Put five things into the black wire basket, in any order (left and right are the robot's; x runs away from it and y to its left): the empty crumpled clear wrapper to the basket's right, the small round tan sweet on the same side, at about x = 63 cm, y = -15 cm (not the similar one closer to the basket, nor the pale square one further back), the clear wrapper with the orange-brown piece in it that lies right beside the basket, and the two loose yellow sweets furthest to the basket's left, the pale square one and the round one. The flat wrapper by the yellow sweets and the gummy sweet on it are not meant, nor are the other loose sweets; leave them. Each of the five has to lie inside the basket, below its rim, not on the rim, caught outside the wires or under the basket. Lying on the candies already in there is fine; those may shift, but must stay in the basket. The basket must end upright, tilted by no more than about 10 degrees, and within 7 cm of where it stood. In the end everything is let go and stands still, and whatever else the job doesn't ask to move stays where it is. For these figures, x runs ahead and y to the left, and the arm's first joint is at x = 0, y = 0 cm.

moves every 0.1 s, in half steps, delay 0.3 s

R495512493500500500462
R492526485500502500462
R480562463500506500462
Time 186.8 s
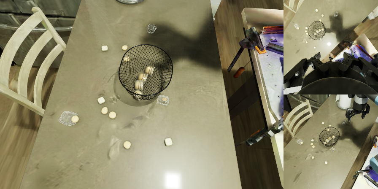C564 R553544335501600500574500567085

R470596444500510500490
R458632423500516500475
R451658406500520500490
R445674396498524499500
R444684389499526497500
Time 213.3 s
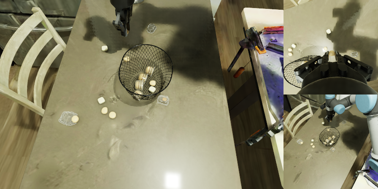C564 R487619372501600500529500596022

R605542331
R594590348
R574634385
R554664415
R537654445
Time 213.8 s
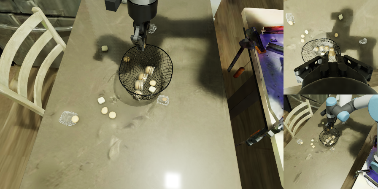C564 R503613347501600500529500596022

R522638466
R514598480
R507566490
R504538496500500500514
R502520496500500500512
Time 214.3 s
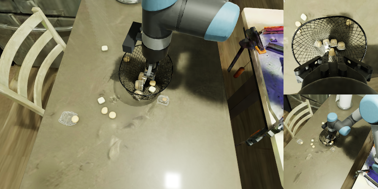C564 R510634334500600500529500596022

R501510498500500500512
R501504498500500500512
R501502498500500500507
hold
hold
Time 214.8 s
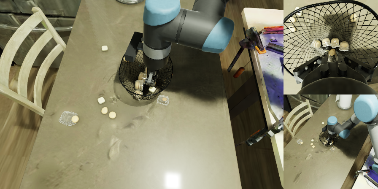C564 R511640334500600500529500596026

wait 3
R500482500
R500466500501500503500
R501420498504502511500
R504376496506504519500
R519336485510506530520
R533310474515508537520
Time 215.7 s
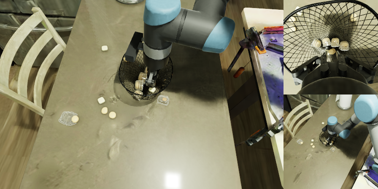C564 R511639333500600500529500596033

R564326449517510542520
R589350430518510545520
R613414409519510547507
R632470394518512549500
R608540405518510549500
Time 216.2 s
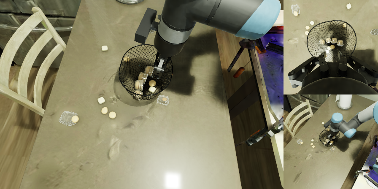C564 R515617330486599506532499595050

R582592421518510549500
R530634454517510547500
R488660483516510544500
R462656504512508538500
R450646515512508530500
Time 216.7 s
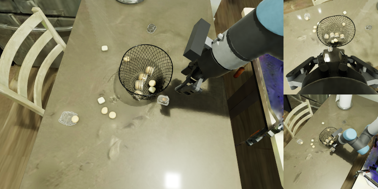C564 R530613317465592515537499593053

R458610517507506521500
R469576513504504513500
R481544511503502508500
R487524507
R493510505
